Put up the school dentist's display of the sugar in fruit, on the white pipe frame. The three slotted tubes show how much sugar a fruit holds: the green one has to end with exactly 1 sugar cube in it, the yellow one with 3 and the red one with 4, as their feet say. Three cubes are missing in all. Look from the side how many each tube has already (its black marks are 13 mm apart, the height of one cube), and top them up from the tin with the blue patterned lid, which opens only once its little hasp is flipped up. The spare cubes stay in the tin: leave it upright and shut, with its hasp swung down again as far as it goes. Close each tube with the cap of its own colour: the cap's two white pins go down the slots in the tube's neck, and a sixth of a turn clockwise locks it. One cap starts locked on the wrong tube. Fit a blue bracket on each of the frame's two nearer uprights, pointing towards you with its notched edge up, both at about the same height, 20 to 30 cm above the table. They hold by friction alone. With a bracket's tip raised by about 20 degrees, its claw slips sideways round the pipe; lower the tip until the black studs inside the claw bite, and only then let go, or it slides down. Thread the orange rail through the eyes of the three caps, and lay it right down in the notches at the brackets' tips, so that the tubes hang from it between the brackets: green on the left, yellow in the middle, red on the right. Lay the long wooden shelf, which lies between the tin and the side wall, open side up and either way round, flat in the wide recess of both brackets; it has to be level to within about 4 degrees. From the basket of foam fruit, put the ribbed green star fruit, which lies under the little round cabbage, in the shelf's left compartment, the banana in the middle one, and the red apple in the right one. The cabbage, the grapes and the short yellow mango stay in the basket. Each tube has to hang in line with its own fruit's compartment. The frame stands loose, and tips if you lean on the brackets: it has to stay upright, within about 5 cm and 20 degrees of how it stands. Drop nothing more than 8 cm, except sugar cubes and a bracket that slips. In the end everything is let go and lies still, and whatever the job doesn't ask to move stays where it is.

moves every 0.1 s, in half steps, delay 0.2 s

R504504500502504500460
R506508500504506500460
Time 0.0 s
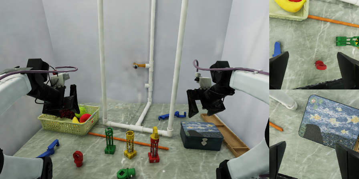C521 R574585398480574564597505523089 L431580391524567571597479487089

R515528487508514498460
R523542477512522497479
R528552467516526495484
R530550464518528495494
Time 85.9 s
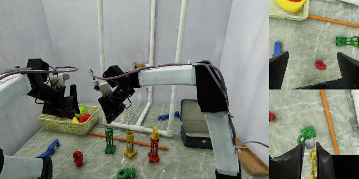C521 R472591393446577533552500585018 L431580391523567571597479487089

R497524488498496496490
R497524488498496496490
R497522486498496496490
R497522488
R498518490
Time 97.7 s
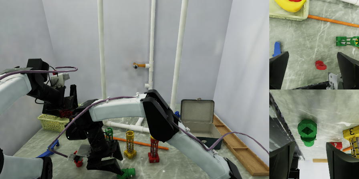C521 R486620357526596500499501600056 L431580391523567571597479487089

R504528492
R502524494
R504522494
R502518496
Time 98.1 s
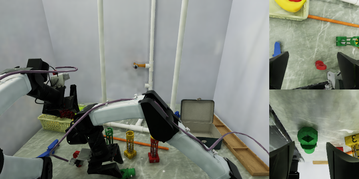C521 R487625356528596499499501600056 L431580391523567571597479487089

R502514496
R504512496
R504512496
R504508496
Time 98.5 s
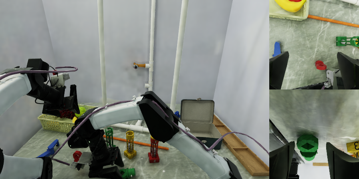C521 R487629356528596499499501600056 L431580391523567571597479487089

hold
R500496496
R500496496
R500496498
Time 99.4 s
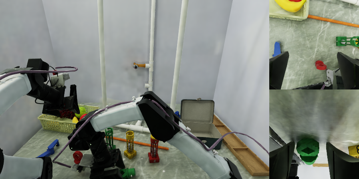C521 R488630356528596500499501600056 L431580391523567571597479487089

R498496498
R498496498
R498496498
R498498498
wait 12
R498498502500498500460
R498498502500498500460
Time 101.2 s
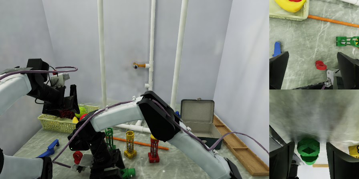C521 R488630356527596500498501600056 L431580391523567571597479487089

R500498502500498500460
R502498502500500500463
R502498502500500500463
R502498502500500500463
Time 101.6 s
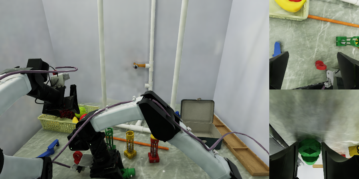C521 R488630355527596500498501600037 L431580391523567571597479487089

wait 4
R502488500
R502480500
R502454500
R504432500
R502426500502502508490
R502428500505506516490
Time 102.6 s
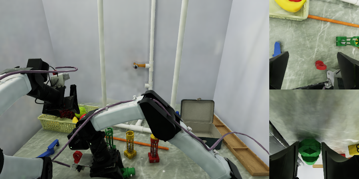C521 R487628355526597500498500600037 L431580391523567571597479487089

R502444500509510528490
R496466500514514535490
R480486503518516543490
R462494506520520549490
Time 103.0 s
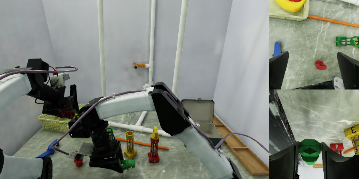C521 R489617355515599503500497600037 L431580391523567571597479487089

R449496513523520555490
R438496511523522557490
R432492511523522559490
R425490514525522559490
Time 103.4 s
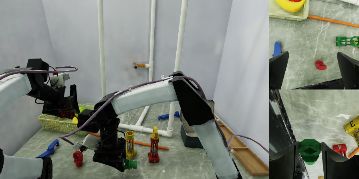C521 R488616355495599510508490599037 L431580391523567571597479487089

R423488514525522561490
R421486516525522561490
R419484516523524563490
R417478518523524565490
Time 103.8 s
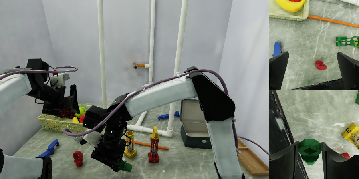C521 R482615355472594521518484597037 L431580391523567571597479487089

R415476518523524565490
R413472518523524567490
R411466518523524567490
R413462518523526569490
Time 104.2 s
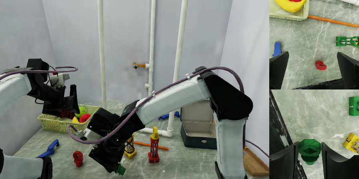C521 R476615355453582532529481594037 L431580391523567571597479487089

R417458518524526571490
R419456518524526573490
R423452518522526573490
R425448520522526575490
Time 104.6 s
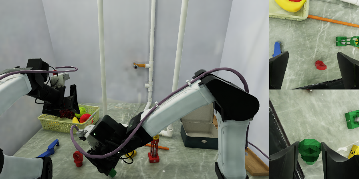C521 R470615355440568542539480590037 L431580391523567571597479487089

R431454519522526575490
R439466517520526571490
R449482515519526567490
R457482514519524567490
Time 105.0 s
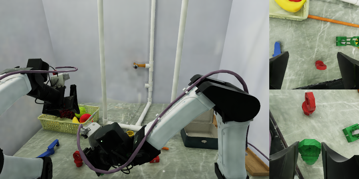C521 R462611356426541554552484584038 L431580391523567571597479487089

R467482514519524569490
R475480515519522567490
R483482513515518555490
R489484511510514544490
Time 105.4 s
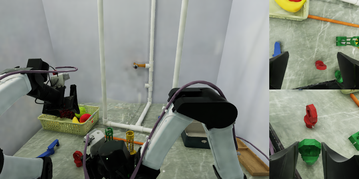C521 R457614357424518562562491578038 L431580391523567571597479487089

R494480508506512534490
R496490506503508524490
R498508504503506516490
R498520502500504510490
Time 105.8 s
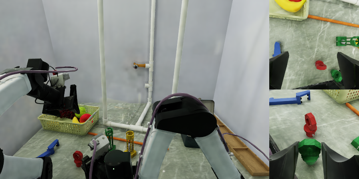C521 R456611358425503566566498575038 L431580391523567571597479487089

R498524502500504506490
R498522500
R498522500
R498522500
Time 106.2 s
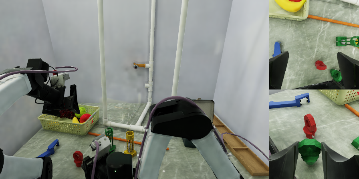C521 R456612358426501567567499575038 L431580391523567571597479487089

R498520500
R496516500
R496512500
R496514500
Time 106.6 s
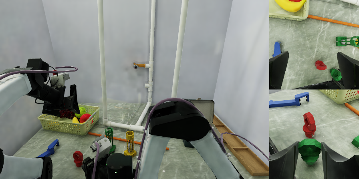C521 R456613358426501567567499574038 L431580391523567571597479487089

R496514500
R496512498
R496502498
R496504498
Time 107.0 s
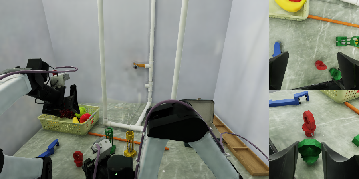C521 R456615358426500568568500574038 L431580391523567571597479487089

R496504498
R498504498
R498504498
hold
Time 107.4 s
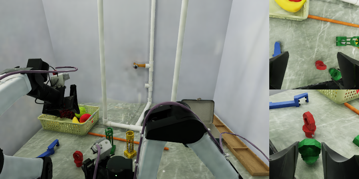C521 R456615358427499568568500573038 L431580391523567571597479487089

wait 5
R500502500500500498519 L506504494500512504467
R500504500500500498519 L511508487500522508467
R500504500500500498519 L517516479501536512476
R500502500 L525522471501548514500
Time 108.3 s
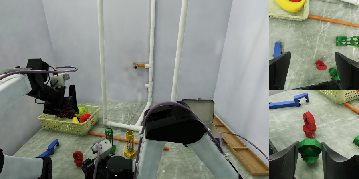C521 R456615358427500568568500573053 L431580391524567570597481485058

R502506500498500496500 L528530467499554514500
R504510500496500492500 L530536462497558514500
R512510495489500481500 L532538458495558514500
R518504493483500471500 L532538456495558516500
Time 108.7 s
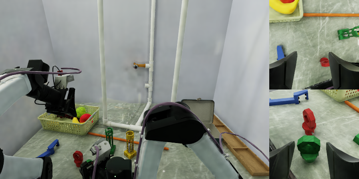C521 R456617358427503568568497573056 L433582388533568566593489465057

R527470489472502469500 L534538456495558514500
R533436486468506470500 L534540454495558514500
R550426492469510479500 L532538454493554512500
R564434495473512483500 L532536456493552512500
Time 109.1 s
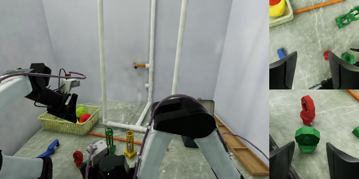C521 R458618357428518567567493574056 L436584385540570559584497446057

R570462499479512487500 L528532461492544508500
R584478502485512487500 L526532463492540506500
R594482505488512491500 L524530463492538506500
R609482509490514493500 L526530461490538506500
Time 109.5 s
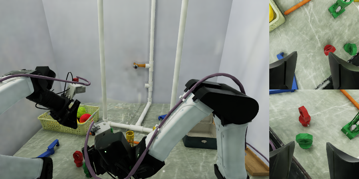C521 R464606356432529567570499571056 L439587381546574549571504429057

R583482510494512496500 L522524467490530504500
R581480512496512498500 L520526465490530504500
R587486516496514496500 L520526465490530504500
R609490519496514492500 L522530461490534506500
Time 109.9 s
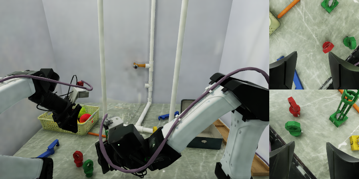C521 R476602355435535567572501570056 L441589379549576542558507419057

R587484518496514496500 L518526465488526505500
R587484520496514496500 L516526463488526507500
R591494520496516492500 L516526463488528507500
R611500523495518488500 L516530461490532508500
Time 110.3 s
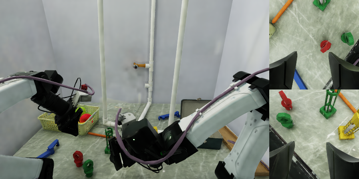C521 R487599355437538567573502568056 L444591376552578536547509412057

R593500523498516492500 L510528465488526509500
R595498525498516492500 L510528463489526511500
R599504525495518488500 L510528463489526511500
R613502526495518486500 L510530461491530512500
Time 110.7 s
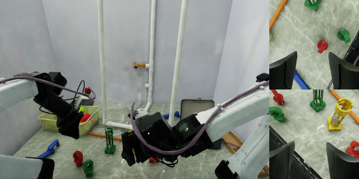C521 R498596356440542568575502566056 L446593374554579529534510407057

R591502522495516488500 L504528466491522510500
R593506519495514486500 L504528466491524512500
R597512517493514484500 L504528464491526514500
R609506519491516484500 L508530462489532515500
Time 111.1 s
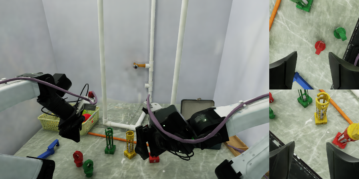C521 R510593358444545570579501562056 L449594371554581523522512403057

R587504516491512488500 L502530466489524513500
R587504512489512487500 L500530466489524515500
R587502512487510485500 L502530462491526514500
R591492512485510485500 L504530460491530516500
